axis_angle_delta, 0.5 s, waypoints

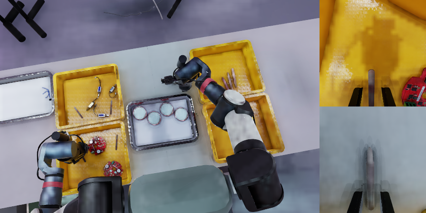R 485 -156 20, 17 0 -99, 98 -4 17, 20. L 198 425 18, 0 0 -100, 39 -92 0, 20. Camera 69 33 1168, 25 -4 -97, -17 -99 -1

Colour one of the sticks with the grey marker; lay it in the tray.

right position: 0.0 0.0 -0.3; rotation: -0.29 0.76 -0.58 0.1; gripper: 1.3
left position: 0.0 0.0 -0.3; rotation: 0.16 0.07 -0.99 0.4; gripper: 2.0
